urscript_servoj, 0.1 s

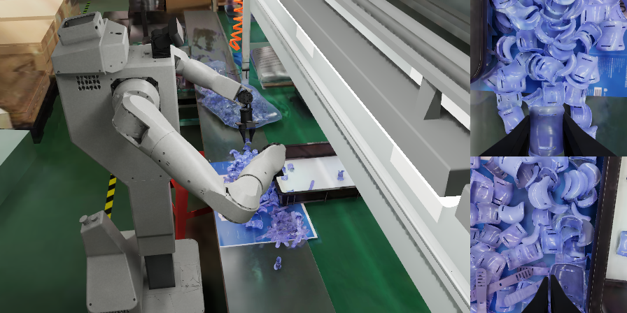R joints -59 -42 87 103 -18 -42 49, 481 -17 117, -5 37 -93, 99 12 0, 3. L joints 28 72 -54 -103 10 21 59, 458 332 103, 0 -37 -93, -100 -5 2, 27. Camera 138 -1529 1304, 11 82 -56, 99 -14 0
servoj([-1.0323, -0.7400, 1.5135, 1.7899, -0.3073, -0.7398, 0.8545]) # right
rq_move(248) # right
servoj([0.4949, 1.2533, -0.9457, -1.7989, 0.1827, 0.3605, 1.0337]) # left
rq_move(177) # left

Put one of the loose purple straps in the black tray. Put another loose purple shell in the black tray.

servoj([-1.0591, -0.6779, 1.5144, 1.7122, -0.3055, -0.7285, 0.8838]) # right
rq_move(255) # right
servoj([0.5234, 1.1529, -0.8982, -1.7437, 0.1149, 0.3965, 1.1023]) # left
rq_move(220) # left
